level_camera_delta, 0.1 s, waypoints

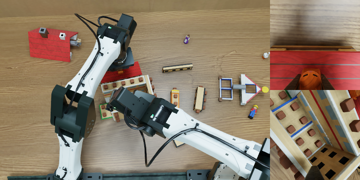R 10 733 217, -12 87 48, 32 -43 85, 0. L -57 788 377, -2 100 9, 97 0 23, 19. Camera 906, 0 94 34, 100 0 0

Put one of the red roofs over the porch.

R500510500500498498500 L500500500500499500481
